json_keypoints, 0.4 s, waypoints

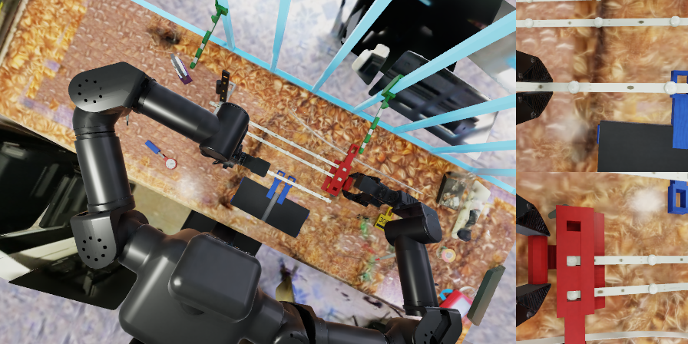R 422 -308 15, -3 35 -94, 100 7 0, 56. L 287 128 80, -1 1 -100, -100 -10 1, 11. Camera 295 32 996, -1 -1 -100, 52 -86 0
{"right": {"points": [425.4, -349.9, 127.8, 384.0, -310.9, 15.5, 459.8, -305.3, 15.2]}, "left": {"points": [287.9, 127.0, 200.3, 271.9, 126.1, 80.4, 302.4, 129.1, 80.2]}}

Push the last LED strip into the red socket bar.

{"right": {"points": [425.2, -349.7, 127.8, 404.7, -309.3, 15.4, 439.0, -306.8, 15.3]}, "left": {"points": [325.9, 153.2, 187.2, 316.6, 154.1, 67.1, 336.6, 156.0, 67.3]}}
